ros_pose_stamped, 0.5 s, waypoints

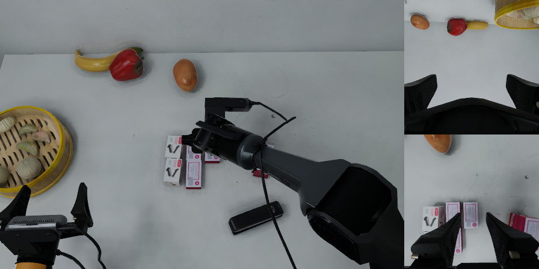R 350 7 53, 36 1 -93, -1 -100 -2, 51. L 183 300 196, 98 4 -20, -5 100 -3, 100. Camera 3 2 830, 43 4 -90, 3 -100 -3
right_pose: {position: {x: 0.3503, y: 0.0067, z: 0.0528}, orientation: {x: -0.983, y: 0.006, z: -0.183, w: 0.007}}
right_gripper: {position: 0.0512}
left_pose: {position: {x: 0.1829, y: 0.2996, z: 0.1960}, orientation: {x: -0.029, y: 0.773, z: 0.004, w: 0.634}}
left_gripper: {position: 0.0998}

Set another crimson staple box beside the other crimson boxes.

right_pose: {position: {x: 0.3164, y: -0.1055, z: 0.0948}, orientation: {x: -0.974, y: 0.146, z: -0.169, w: -0.023}}
right_gripper: {position: 0.0571}
left_pose: {position: {x: 0.1829, y: 0.2996, z: 0.1961}, orientation: {x: -0.029, y: 0.773, z: 0.003, w: 0.634}}
